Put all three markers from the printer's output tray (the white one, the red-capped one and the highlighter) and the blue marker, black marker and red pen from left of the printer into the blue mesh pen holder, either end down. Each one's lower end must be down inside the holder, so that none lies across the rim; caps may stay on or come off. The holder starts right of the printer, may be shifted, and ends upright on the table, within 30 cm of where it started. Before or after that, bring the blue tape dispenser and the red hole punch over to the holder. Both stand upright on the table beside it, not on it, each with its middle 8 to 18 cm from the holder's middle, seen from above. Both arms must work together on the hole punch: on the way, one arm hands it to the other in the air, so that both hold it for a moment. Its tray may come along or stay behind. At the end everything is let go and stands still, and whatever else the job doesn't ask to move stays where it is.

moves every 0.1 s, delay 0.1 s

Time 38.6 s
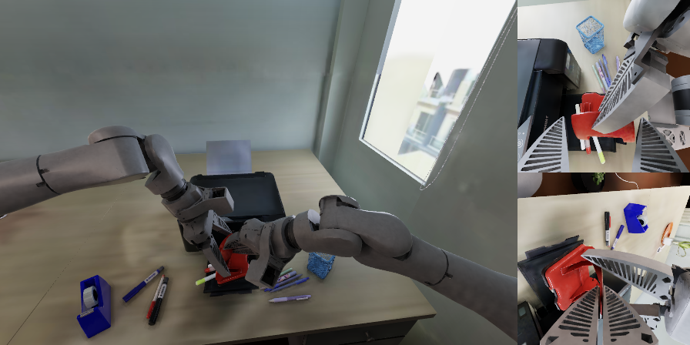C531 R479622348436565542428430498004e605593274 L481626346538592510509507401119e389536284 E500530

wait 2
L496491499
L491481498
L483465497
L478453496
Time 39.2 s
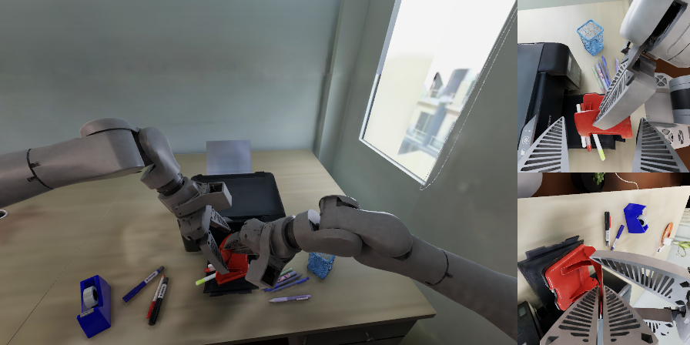C531 R479622348436565542428430498004e605593273 L478619345538592509508507401119e388534282 E500530

R511499501500502500497 L482482513498484496500
R521499501500503501497e520489489 L487517528495468491500
R538503499503515504497e530494459 L488549527491462490500
R552509496504527506497 L491562522490463490500
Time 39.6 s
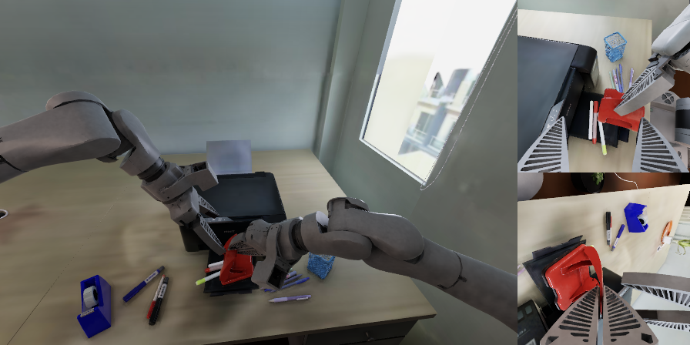C531 R485622348437563546429429500004e609592268 L474615354543588520536503407119e386534277 E500530

R555516487504533508497 L491566515491464489500
R554518487505536509497 L488567511492463489500
R557515488504537510497 L476567502495458489500e490522463
R563505496506538510497e462524426 L465565496497453489500e486506451
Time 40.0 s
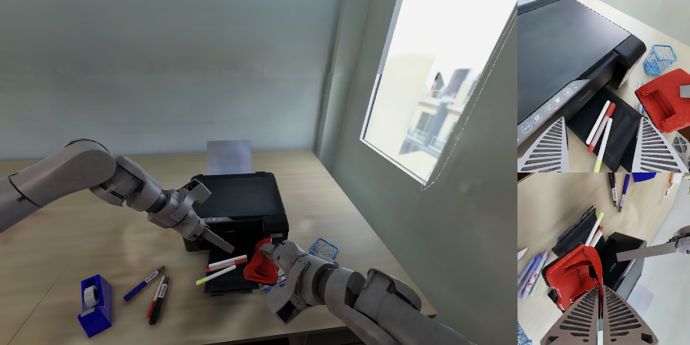C531 R507625348460551576442421522004e613596241 L471633363543583534574489434119e385548272 E500530

R563497505504532508497 L443551484501453495500e485479445
R560493511502525506497 L435542465502459500500
R562481523504520504497 L438530453501468504500e495467456
R561479526504516503497 L439524446500472506500e495504441
